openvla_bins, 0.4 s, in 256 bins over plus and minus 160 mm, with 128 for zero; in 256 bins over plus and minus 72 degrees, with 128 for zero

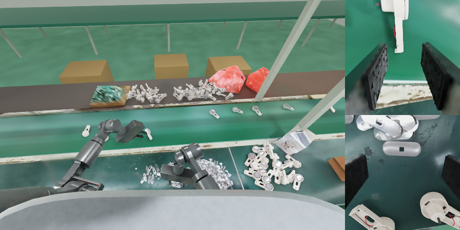R 26 382 834, -1 67 74, 98 14 -12, 70. L -198 136 1025, 47 24 85, 74 -63 -24, 31. Base. Camera 942, 0 -66 -75

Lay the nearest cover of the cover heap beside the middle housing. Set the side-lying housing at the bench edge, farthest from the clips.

130 128 129 128 128 128 186 122 119 136 128 127 127 82 128 128 128
